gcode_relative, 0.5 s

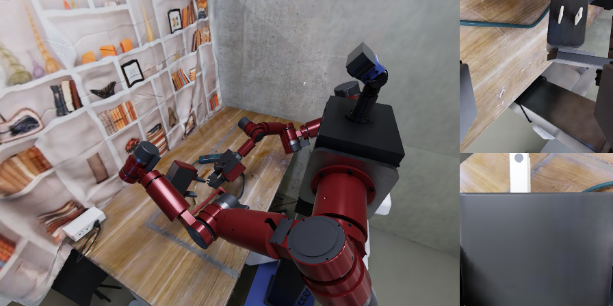R 435 96 181, 45 64 -62, 68 -70 -23, 53. L 455 189 227, -33 -66 -68, -25 -63 74, 57. Camera 94 628 831, 35 -71 -62, -90 -44 0

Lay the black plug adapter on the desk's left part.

T1 G91 G1 X-0.3 Y10.6 Z2.6 A0.7 B-1.1 C2.0 S11.4
T2 G91 G1 X1.5 Y-5.8 Z1.6 A-0.7 B0.3 C-0.9 S55.3
